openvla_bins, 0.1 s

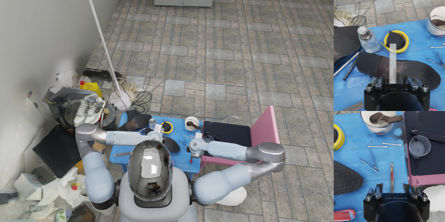R 180 280 1341, 5 31 95, 98 19 -11, 54. L -55 201 1355, 5 16 99, 96 27 -9, 38. Camera 1348, 1 -52 -85

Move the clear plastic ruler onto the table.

128 126 125 128 128 128 172 129 130 128 127 129 127 92
